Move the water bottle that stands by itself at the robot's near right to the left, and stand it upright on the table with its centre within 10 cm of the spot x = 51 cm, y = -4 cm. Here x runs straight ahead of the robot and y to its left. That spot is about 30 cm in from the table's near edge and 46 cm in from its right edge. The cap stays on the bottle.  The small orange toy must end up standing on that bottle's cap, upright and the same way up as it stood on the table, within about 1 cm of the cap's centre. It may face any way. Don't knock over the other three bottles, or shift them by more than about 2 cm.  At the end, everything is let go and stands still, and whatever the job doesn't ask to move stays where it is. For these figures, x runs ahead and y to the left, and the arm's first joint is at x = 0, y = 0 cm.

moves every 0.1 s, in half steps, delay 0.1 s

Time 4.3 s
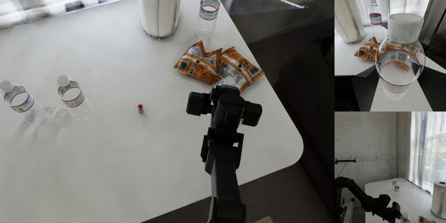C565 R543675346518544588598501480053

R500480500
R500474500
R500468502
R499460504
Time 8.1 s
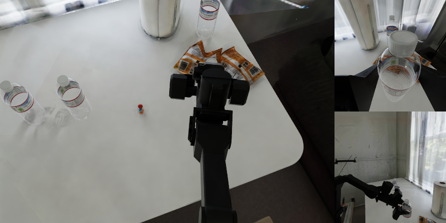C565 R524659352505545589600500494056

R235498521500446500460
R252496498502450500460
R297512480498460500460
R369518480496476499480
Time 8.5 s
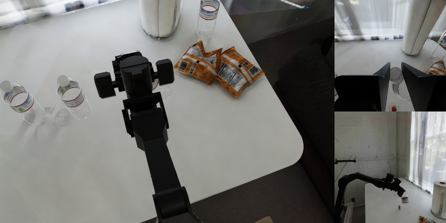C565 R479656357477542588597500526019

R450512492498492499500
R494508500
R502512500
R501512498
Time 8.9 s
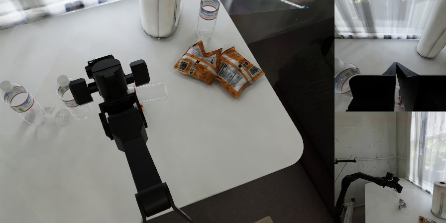C565 R462657354467543584593500536000

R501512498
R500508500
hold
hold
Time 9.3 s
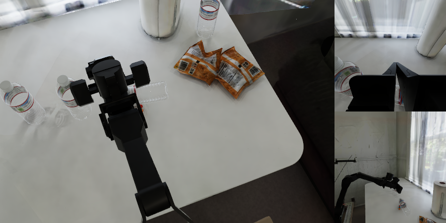C565 R462659354467544584593500536000

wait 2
R500500500500500500540
R500500500500500500540
R500500500500500500540
R500500500500500500540
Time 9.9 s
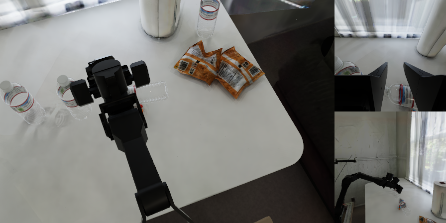C565 R462659354467544584593500536029

R500502500500500500533
R500500500500500500522
hold
hold
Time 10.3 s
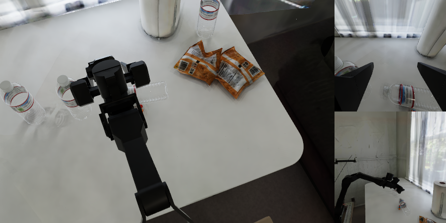C565 R462659354467544584593500536081

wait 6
R500502500500498498500
R500506502498496492500
R501508504498494484500
R504516507497492474500
R502522508496488468500
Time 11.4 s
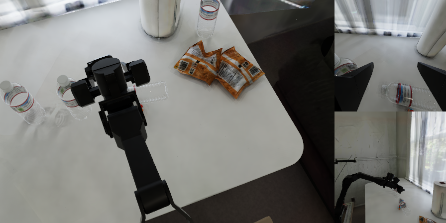C565 R463660354468548582592494539081

R506526507494484462500
R506530507491480457500
R510532506490476453500
R511534501490474451500
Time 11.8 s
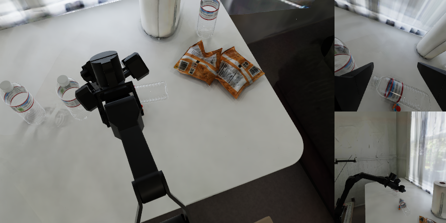C565 R464666355473560575581473551081

R512534499489470449500
R513534495487466450500
R515530494487464450500
R516532490486462452500
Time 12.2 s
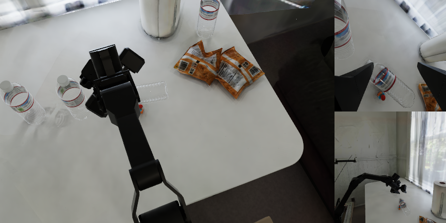C565 R466673355480574564555454570081

R517530487484462454500
R518526483483462457500
R516522481484462461500
R516520481485462467500
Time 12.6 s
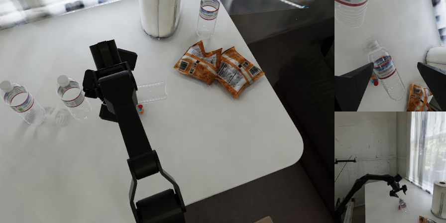C565 R470679352489585551519452585081

R514516484487466472500
R514514484486472477500
R511512485489476480500
R510508489492482485500
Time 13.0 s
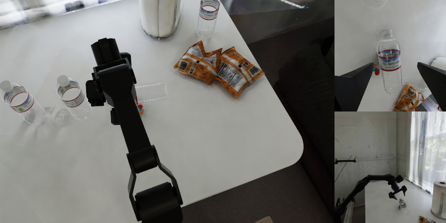C565 R473682348495591540491459591081

R505504495496488493500
R501500498497496497500
R500498500
hold
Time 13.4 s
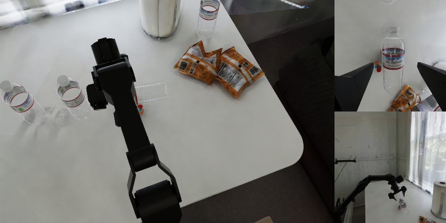C565 R474682347497593537482463591081

hold
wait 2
R499510504
R501520510
R501526510
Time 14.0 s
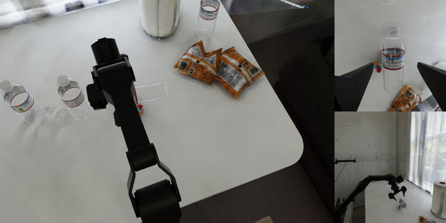C565 R473683348497593537483463591081

R501526510
R501524510
R501524510
R501526510
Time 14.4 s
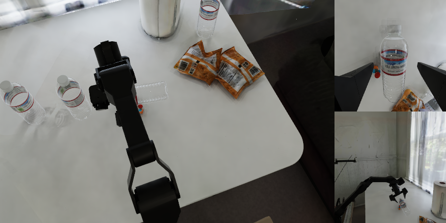C565 R474689350497593537483463591081

R499524513
R499524513500498500500
R501524512
R501524510
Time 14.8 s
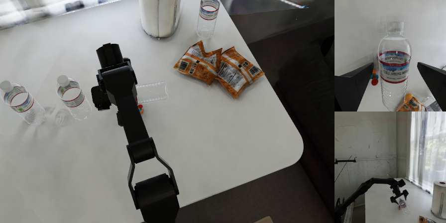C565 R474693352497593537482463591081

R499524511
R500520506
R500514506
R500506502500498500460
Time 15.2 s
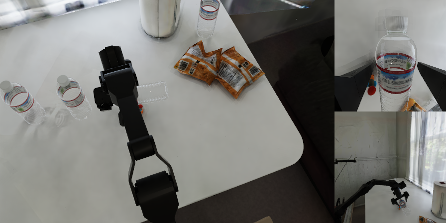C565 R474698354497593537482463591081

R498502500500498500460
R500500500500500500460
R500498502500500500460
R500498502500500500460
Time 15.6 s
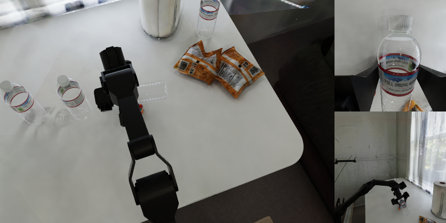C565 R474699354497593537481464591053

R499498502500500502460
R498498500500500500460
R500488502503500505490
R501480504507502511490
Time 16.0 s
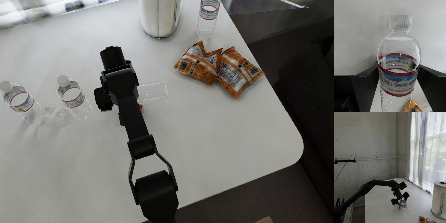C565 R474699354496593536482464591053

R501472504507502513490
R499470504508502515490
R500468506508502515490
R500466506508502515490
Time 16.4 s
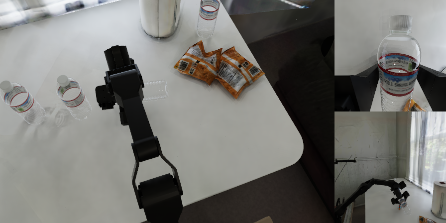C565 R474695354489591540486459590053

R501466506510500514490
R500466506510500514490
R500466506510502514490
R501466506508502515490
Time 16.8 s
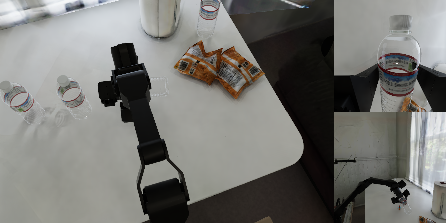C565 R474690356481587545491453588053

R500464506508502515490
R500464506510500516490
R499466504510502516490
R499468504508502515490
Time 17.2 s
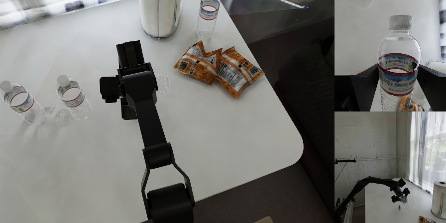C565 R474684357473582550497448585053

R499478504504500507490
R500486502
R500490502
R499494502
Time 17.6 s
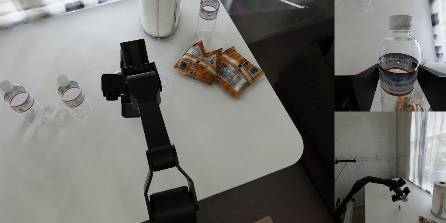C565 R474681357469580552501446584053

R499494502
R499492502
R498496500
R500494502
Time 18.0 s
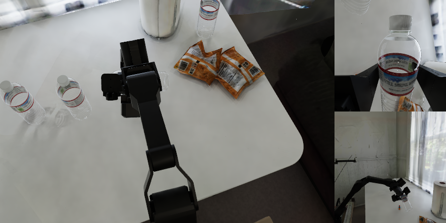C565 R474681357469580552501446584053

hold
hold
R498498500502502501490
R497498503503506505490
R494498508505510511490
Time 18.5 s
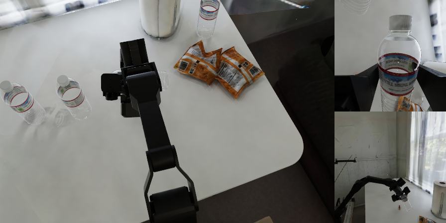C565 R474681357469579553501445583053

R489494513506516517490
R485494514507520521490
R483488515509522527490
R483486515512524530490
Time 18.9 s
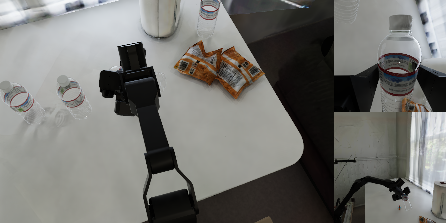C565 R472680360467573560518442580053

R481482513513526536490
R482480509512528540490
R481476505511526545490
R482474501512524546490
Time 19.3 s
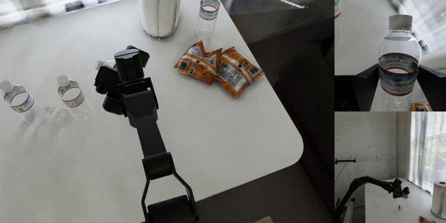C565 R468677362463558572546444569053

R483472496510522549490
R485468491511520551490
R486466487511518551490
R489466480509514551490
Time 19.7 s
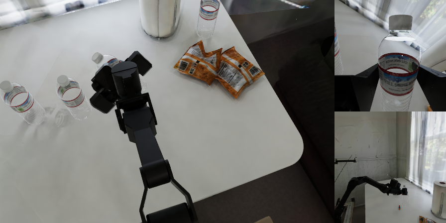C565 R464671361459539582572459556053

R490466478509510549490
R494468475508508546490
R496470476507506542490
R496474476505504536490
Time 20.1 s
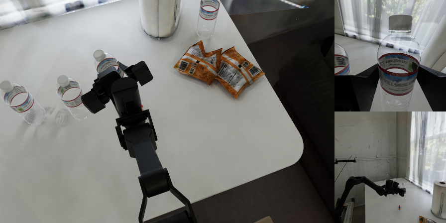C565 R462665358457522587586480548053

R499480480504502530490
R500484484504502522490
R499488490503500512490
R499494496
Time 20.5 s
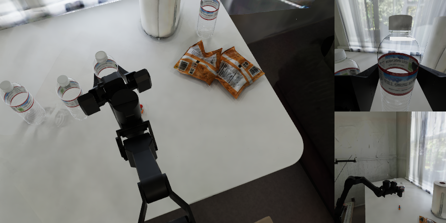C565 R461661354456510589589498545053

hold
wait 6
R502512500
R500522500
R500518500
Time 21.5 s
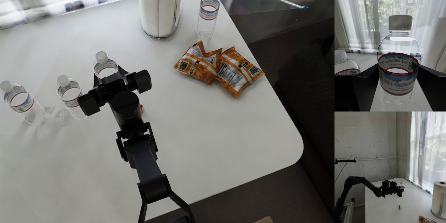C565 R462660354456509589589498545053

R500518500
R500516500
R500516500
R500518500
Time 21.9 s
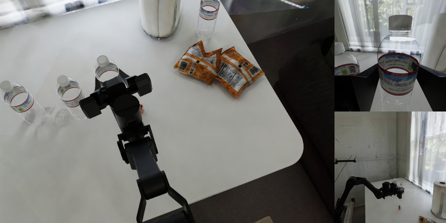C565 R462664354456509589589498545053

R500516500
R500514500
R500512500
R500512500
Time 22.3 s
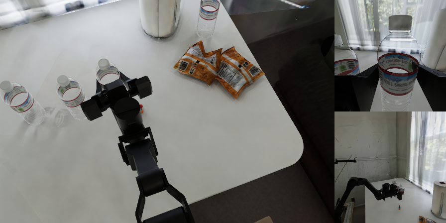C565 R462668353456509589589498545053

R500510500
R500510500
R500510500
R500510500
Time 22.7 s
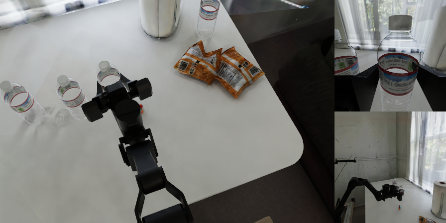C565 R462670353456509589589498545053

R500506500
R500508500
R500510500498500500490
R500510500
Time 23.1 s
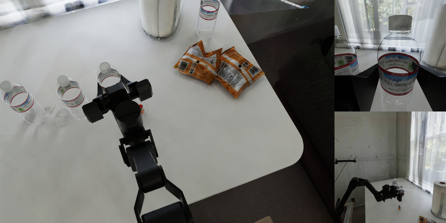C565 R462672353456509589589498545053

R500510500
R500508500
R500506500
R500508500
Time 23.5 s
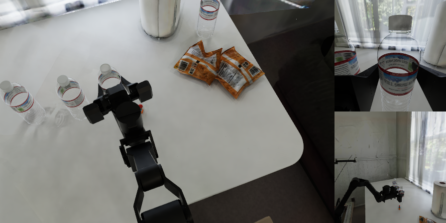C565 R462673353456510589589498545053

R500506500
R500504500500500500534
R500504498498500500534
R500502498498500500531
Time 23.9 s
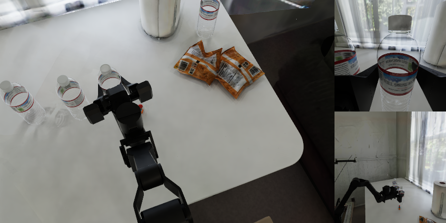C565 R462673354456509589589498545064

R500506498498500499510
R502508500
R500508500
hold
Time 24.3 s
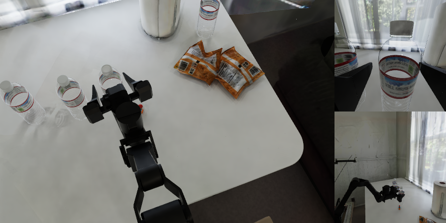C565 R462673354456509589589499545086

hold
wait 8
R501498498
R507498494493502498500
R513498486483502492500
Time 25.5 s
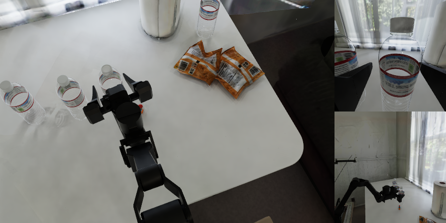C565 R462673353456510589589499545086

R519498477477500489500
R525498467474500488500
R529500460472502489500
R525502454472500489500
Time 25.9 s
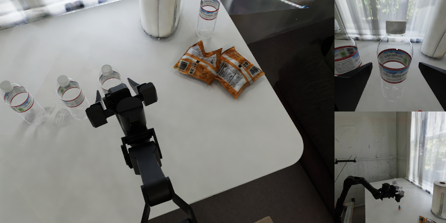C565 R466673348458527587590499544086

R525502452475500490500
R523502459479500491500
R514500474488500495500
R505502488
